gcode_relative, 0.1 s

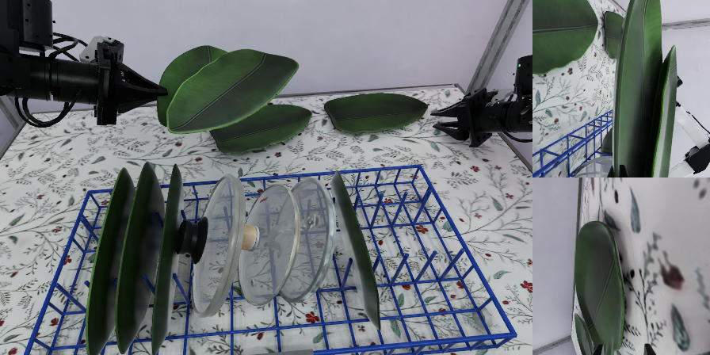R 599 -401 38, 70 49 -52, -43 -29 -85, 26. L 500 142 206, 30 -87 -39, 2 -40 92, 2. Camera 37 -11 486, 69 -1 -73, -6 -100 -3

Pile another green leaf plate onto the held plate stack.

T1 G91 G1 X2.3 Y2.4 Z-1.4 A0.1 B0.1 C-0.2 S26.3
T2 G91 G1 X0.0 Y0.0 Z0.0 A0.0 B0.0 C0.0 S0.0
